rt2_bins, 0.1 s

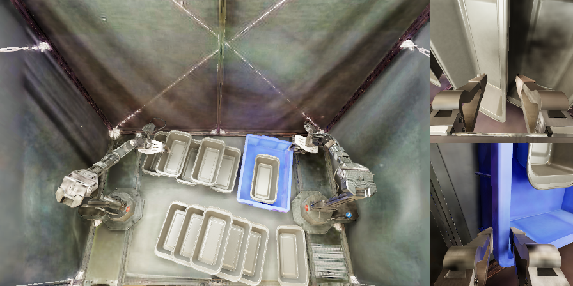R 304 -382 80, 14 49 -86, 14 85 50, 18. L 279 276 99, 27 -53 -80, 21 85 -49, 39. Camera -237 15 1239, 44 0 -90, 2 -100 1

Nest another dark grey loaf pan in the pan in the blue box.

0 129 128 129 127 126 127 255 128 128 128 128 128 128 100
